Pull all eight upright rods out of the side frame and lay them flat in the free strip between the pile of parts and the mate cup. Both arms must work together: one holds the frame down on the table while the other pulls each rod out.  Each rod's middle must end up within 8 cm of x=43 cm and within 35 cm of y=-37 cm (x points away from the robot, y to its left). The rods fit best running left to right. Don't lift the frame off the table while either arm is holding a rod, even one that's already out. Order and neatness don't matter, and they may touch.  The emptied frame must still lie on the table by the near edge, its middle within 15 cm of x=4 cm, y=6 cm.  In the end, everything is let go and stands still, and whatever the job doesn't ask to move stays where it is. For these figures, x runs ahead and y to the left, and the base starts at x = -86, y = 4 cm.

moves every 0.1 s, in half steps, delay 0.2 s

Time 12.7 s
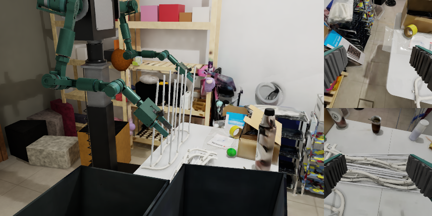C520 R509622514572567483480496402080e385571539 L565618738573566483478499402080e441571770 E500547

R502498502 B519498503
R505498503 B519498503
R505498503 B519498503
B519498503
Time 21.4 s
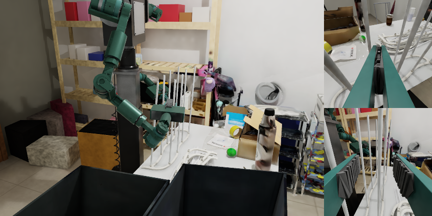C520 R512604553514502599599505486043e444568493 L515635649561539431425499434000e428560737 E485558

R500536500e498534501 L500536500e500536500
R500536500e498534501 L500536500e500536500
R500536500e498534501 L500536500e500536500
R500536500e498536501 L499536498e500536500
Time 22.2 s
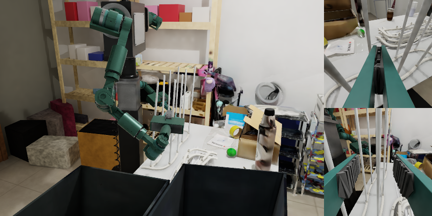C520 R512618553514502599599505486043e444582493 L515649649561539431425499434000e428574737 E485558

R500536500e497536499 L500536500e500536500
R500534500e497534499 L500536500e500536500
R500536500e498534501 L500536500e500536500
R500536500e498534501 L500536500e500534500
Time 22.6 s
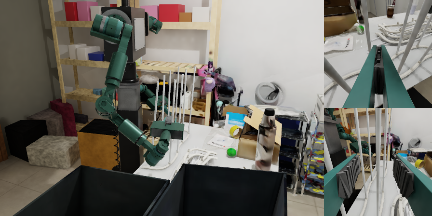C520 R512624553514502599599505486043e444588493 L515655649561539431425499434000e428580737 E485558

R500536500e498536501 L500536500e500536500
R500536500e498536501 L499536498e500536500
R500536500e498536501 L499536498e500536500
R500536500e498534501 L500536500e500534500
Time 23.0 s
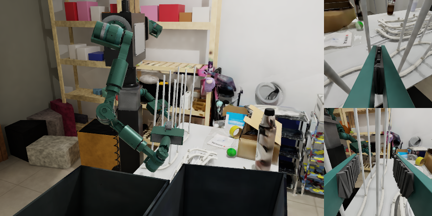C520 R512631553514502599599505486043e444595493 L515662649561539431425500434000e428587737 E485558

R500536500e497534499 L500536500e500534500
R500536500e497534499 L500534500e500534500
R500536500e498536501 L500536500e500536500
R500534500e498536501 L500536500e500536500
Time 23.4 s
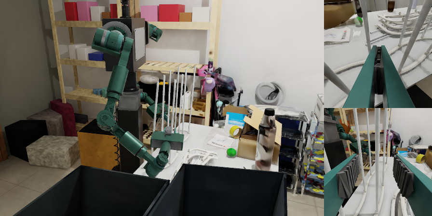C520 R512639553514502599599505486043e444603493 L515670649561539431425500434000e428595737 E485558

R500536500e498534501 L500536500e500536500
R500536500e498534501 L500536500e500536500
R500536500e497534499 L500536500e500536500
R500536500e497534499 L500536500e500536500
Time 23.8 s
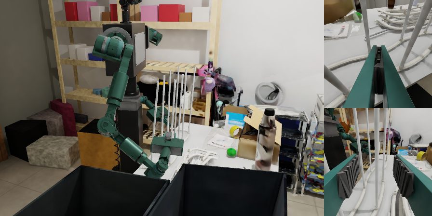C520 R512646553514502599599505486043e444610493 L515677649561539431425500434000e428601737 E485558

R499524498e498522501 L500522500e500522500
R499510498e498512501 L500512500e500510500
R500504500e498506501 L500506500e500506500
R500506500e497508499 L500504500e498506501
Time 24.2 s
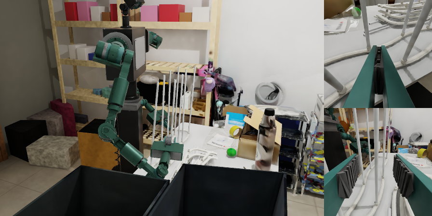C520 R512652553514502599599505486043e444615493 L515682649561539431425500434000e428607737 E485558

R500506500e497508497 L500506500e498508501
R500506500e495510498 L500506500e498510501
R501506502e494512496 L500506500e496510500
R501504502e491512495 L500506500e494512501
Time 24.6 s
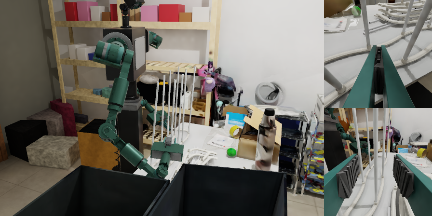C520 R512653553514502599599505486043e444616493 L514683649561540431425499434000e428607737 E485558

R500508500e495510498 L500508500e498510501
R499506498e497506499 L500504500e500506500
R500506500e496508500 L499504498e497506499
R500504500e495508498 L500506500e497508499
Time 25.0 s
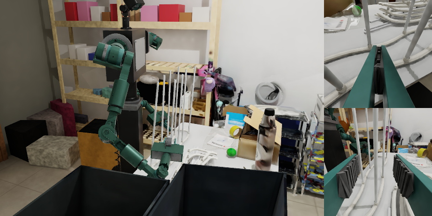C520 R512653554514502599599505486043e444617493 L515684650561539431425499434000e428609738 E485558

R500504500e494510496 L500506500e496510500
R500506500e494512496 L500506500e496510500
R500506500e497506499 L500504500e500506500
Re497502499 Le500502500
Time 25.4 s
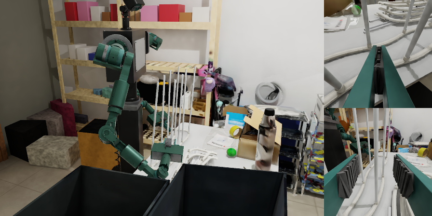C520 R512654554514502599599505486043e444618493 L515685649561539431425500434000e428610738 E485558

Re497502499 Le500502500
Re497502499 Le500502500
Re497502499 Le500502500
hold
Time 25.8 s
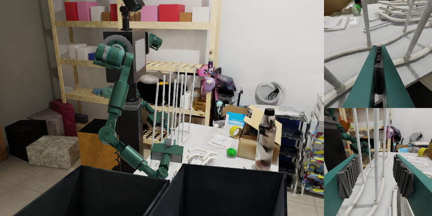C520 R512655554514502599599505486043e444619493 L515686650561539431425500434000e428611737 E485558

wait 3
R502502523 L512510488
R506504548 L524518474
R507504565 L530524469
R508504573501502502500 L527534473498502501500
R506502567 L517536484
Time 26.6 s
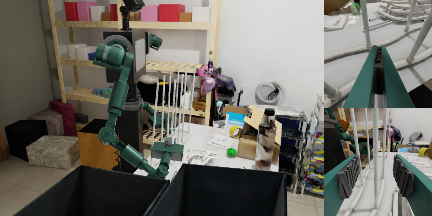C520 R512655558514502599599505486043e443619495 L517688647561540431425500434000e431612736 E485558

R505502557 L510534493
R503502531 L505518498
R501500508 L502504499
hold
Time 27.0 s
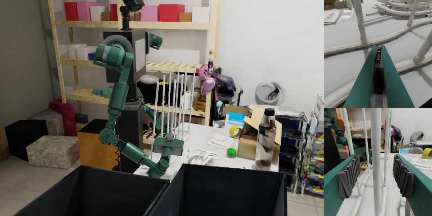C520 R514656572515502599599506485043e442622502 L520695643559540430424499435000e439617733 E485558

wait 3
L500504500
L500504500
hold
hold
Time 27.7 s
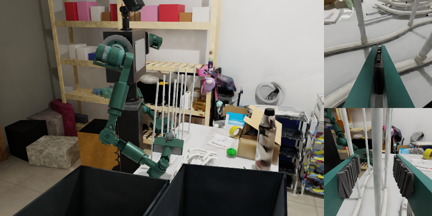C520 R514656573515502599599506485043e442623503 L520695643560539430424499435000e439617733 E485558

L497512503
L496516506
L499508503
L496508502
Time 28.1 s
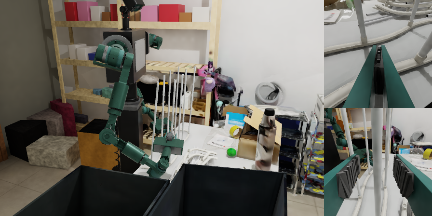C520 R514656573515502599599506485043e442623503 L520696643560538430424499435000e440617733 E485558

L497510503
L497510503
L497508503
L497510503
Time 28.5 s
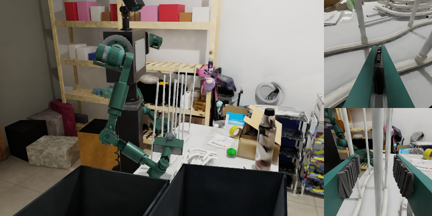C520 R514656573515502599599506485043e442623503 L521696643561537430424499435000e440618733 E485558

L497510503
L495510504
L495510504
L497510503
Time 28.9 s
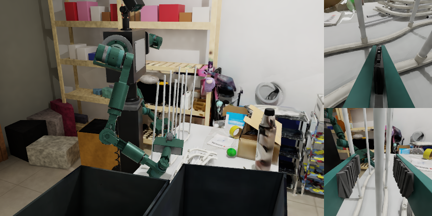C520 R514656573515502599599506485043e442623503 L521696642561537430424500435000e441618732 E485558

L497510503
L495510504
L495510504
L497508503
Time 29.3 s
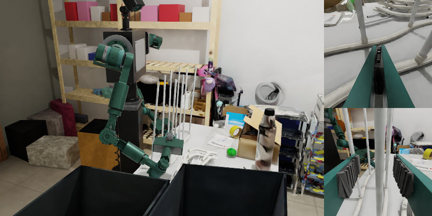C520 R514656573515502599599506485043e442623503 L521696642561536429424500435000e441618732 E485558

L497508503
L495510504
R502502499500500500479 L495510504
R504502500500500500479 L497510503
R504500500500500500465 L497510503
R502500499500500500474 L495510504
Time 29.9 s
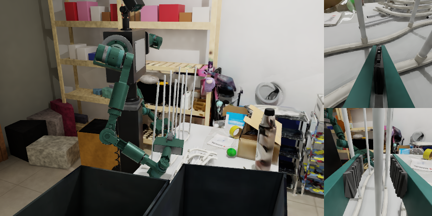C520 R514656573515502599599506485035e442623503 L521696642561536429424500435000e441618732 E485558

R500502500500500500483 L495510504
R500502500500500500491 L497510503
R500500500500500500491 L495510504
R500500500500500500491 L495510504
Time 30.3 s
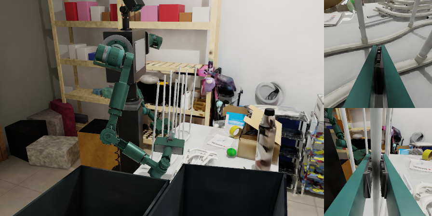C520 R515655573515501599599505485010e442623502 L521696642561536429424500434000e441618732 E485558

R501490502 L497508503
R501476502 L495510504
R502464499 L495510504
R502454499 L497510503
R503436501 L495510504
R503420501 L495510504
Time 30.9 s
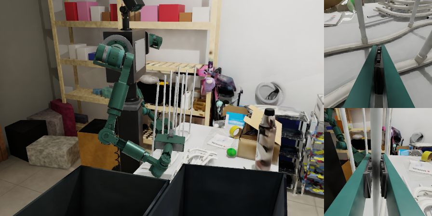C520 R516650573515502599599505485010e441622501 L521696643561536429425500434000e441618732 E485558

R502432499 L495510504
R502452499 L495510504
R502478499 L495510504
R500496500e499504507 L495510504
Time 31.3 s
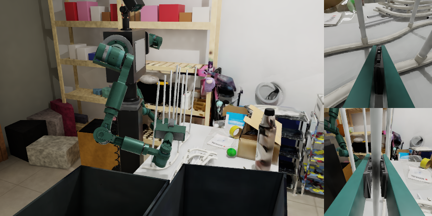C520 R516635574515502599599505485010e438620497 L521696643561536429425500434000e441618732 E485558

Re498506510 L495510504
L495510504
L495510504
L495510504
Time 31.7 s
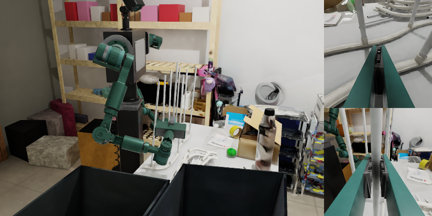C520 R516633573515502599599504485010e437620497 L521696643561536429425500434000e441618732 E485558

L495510504
L495510504
R509502490491502500491 L495510504
R517502479480504500491 L495510504
R547502442470508500491 L495510504
R572504411461508500491 L495510504
R586510397455508498491 L497510503
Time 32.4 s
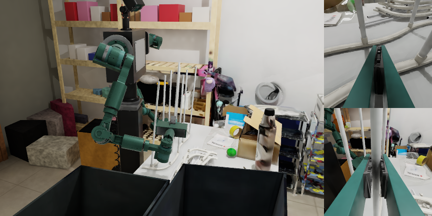C520 R519634570517512598598504482010e439618493 L521696643561536429425500434000e441618732 E485558

R587514394455510498491 L495510504
R586524392454510499491 L495510504
R586532392452510499491 L495510504
R584540393451510498491e561458464 L495510504
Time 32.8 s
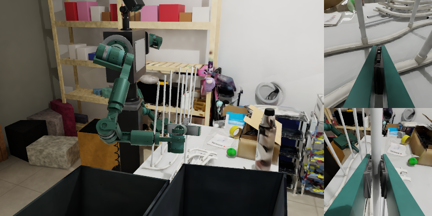C520 R536637549523541588597497476010e450608478 L521696643561536429425500434000e441618732 E485558

R579548393451510498491e557464475 L495510504
R577554396452512499491 L495510504
R576554394450512500491 L495510504
R575560397449510498491 L495510504
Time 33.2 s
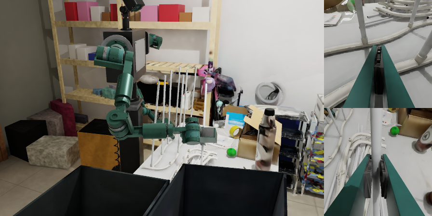C520 R551645529529566569595488471010e461600470 L521696643561536429425500434000e441618732 E485558

R573564398451510498491 L495512502
R568572402453510499491 L495512504
R566576407456510500491 L495510504
R562580413458508499491 L495510504
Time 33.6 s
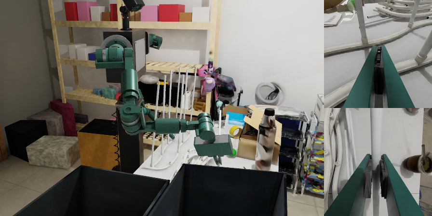C520 R569660503534588533592476470010e474595470 L521696643561536429425500434000e441618732 E485558

R558584413460508498491 L495510504
R548586431467508499491 L495510504
R541586449474506501491 L495510504
R531580471485504500491 L497510503
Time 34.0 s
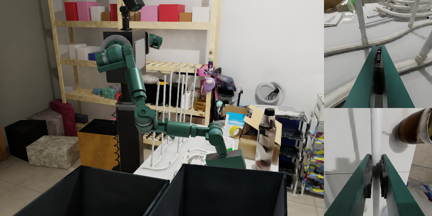C520 R581678484536593502590466473010e485597479 L521696643561536429425500434000e441618732 E485558

R524572485491502500491 L495510504
R517560495 L495510504
R513548499497500499491 L495510504
R506526499497500499514 L495510504
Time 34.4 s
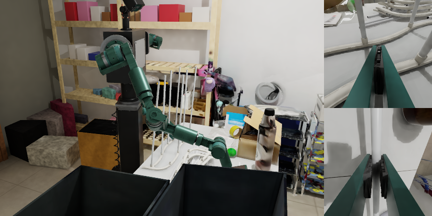C520 R587695478535593491590464475010e494601490 L521696643561536429425500434000e441618732 E485558

R503506501500500500511 L495510504
R500500500500500500506 L495510504
L495510504
L495510504
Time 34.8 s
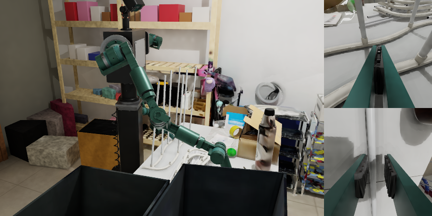C520 R588699478535593490590463475021e498601494 L521696643561536429425500434000e441618732 E485558

L495512504
L495512504
L495510504
L495510504
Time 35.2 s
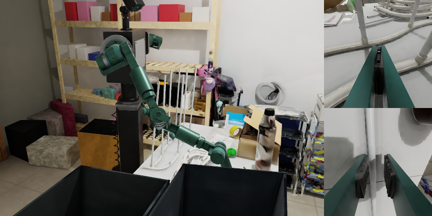C520 R588699478535593490590463475020e497601494 L521696643561536429425500434000e441618732 E485558

L495510502
L495510502
L495510504
L495510504
L495510504
L495510504
R495474502506500499500 L495510504
R491448504513498501500 L495510504
R473412508522496501504 L495510504
R459384520531494501505 L495512504
R426396535538490503507 L495512504
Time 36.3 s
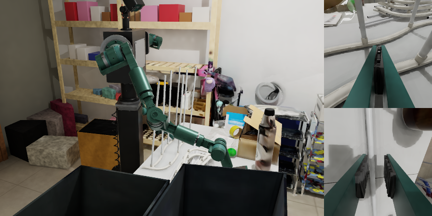C520 R587691480535593498590465473021e493600488 L521696643561536429425500434000e441618732 E485558

R408414554544490500505 L495510504
R389442566546490501506 L495510504
R384458573547490503500 L495510504
R379468577547490503506 L495510504
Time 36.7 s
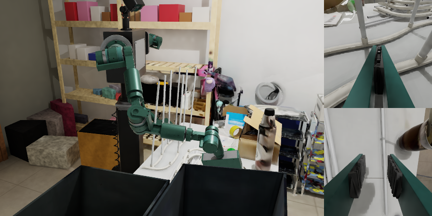C520 R572670490535589528592474470030e477596473 L521696643561536429425500434000e441618732 E485558

R378470580547490503500e399528499 L495512504
R378476580547492503505e402538515 L495512504
R379480582549492502500 L495510504
R378484580548490501500 L495510504
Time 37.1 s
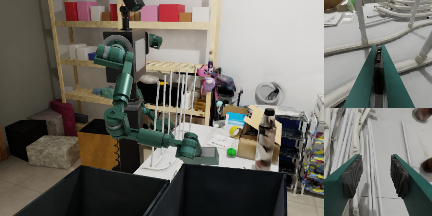C520 R550663504531577556594485470037e459598468 L521696643561536429425500434000e441618732 E485558

R380486581546492501500 L495510504
R379494584547492503500 L495510504
R379498582547490503500 L495510504
R380502581546492501500 L495510504
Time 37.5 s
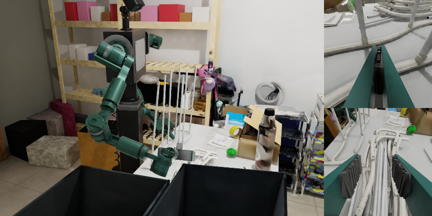C520 R522658524524549584596497474040e438606476 L521696643561536429425500434000e441618732 E485558

R383502582546492501500e445538570 L495510504
R404500590540494502500e460536572 L495510504
R428500595534494503500 L495510504
R460502592524496500500 L495510504
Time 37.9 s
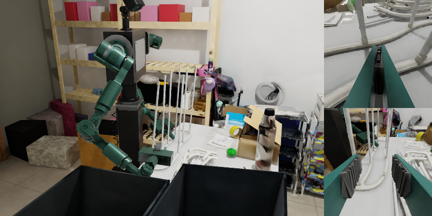C520 R497658541518519597598505481040e427613488 L521696643561536429425500434000e441618732 E485558

R485500590517498499500 L495512504
R499500572511498500500 L495512504
R504500559 L495510504
R506500533 L495510504
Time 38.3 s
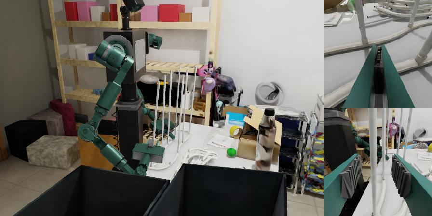C520 R489658560515502599598509485040e423618500 L521696643561536429425500434000e441618732 E485558

R501500508 L495510504
L495510504
L495510504
L495510502
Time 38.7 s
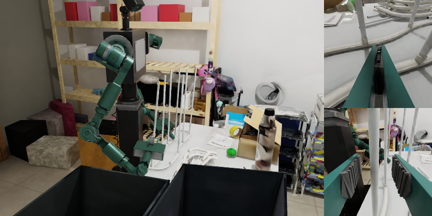C520 R490658566515501599598509485040e423620504 L521696643561536429425500434000e441618732 E485558

L495510504
L497510503
L495510504
R509502500500500500482 L495510504
R515502500500500500482 L495510504
R511502500500500500467 L497510503
R502502499500500500475 L495510504
R502500499500500500484 L495510504
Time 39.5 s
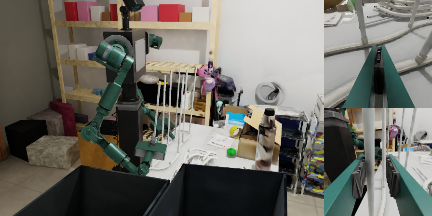C520 R491658566514500599599509486020e424620504 L521696643561536429425500434000e441618732 E485558

R502502499500500500491 L495510504
R502502499500500500491 L495510504
R502502499499500498491 L495510504
R504488498 L495512504
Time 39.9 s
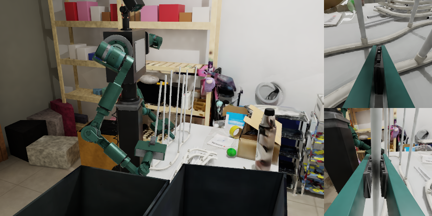C520 R491658566514500599599510486010e424620504 L521696642561536429425500434000e441618732 E485558

R504476498 L493512503
R504464498 L493512505
R504454500 L495510504
R504432500 L493510503
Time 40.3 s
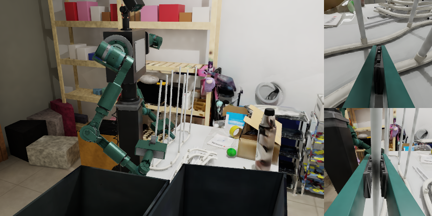C520 R492657566514502599599509485010e423620503 L522695642561535429425500434000e442618732 E485558

R505420498 L495510502
R504434498 L495512504
R504452498 L493512505
R502476499 L493510505
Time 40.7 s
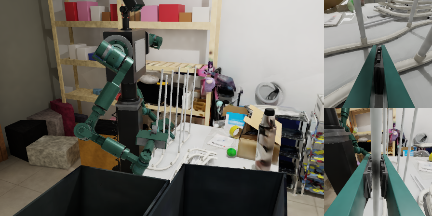C520 R493642566514501599599509486010e419617500 L522696643561536429425500434000e442618732 E485558

R500494500e497504508 L495510504
Re498504510 L495512502
L493512503
L493510505
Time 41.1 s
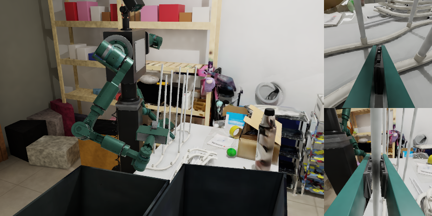C520 R494636566514501599599509486010e418616499 L521696643561536429425500434000e442618732 E485558

L495510504
L495510502
L495510502
L493512505
R511502491491502500491 L493512505
R522504480480504500491 L495510504
R557504446467506499491 L495510504
R586504418461508500491 L493512503
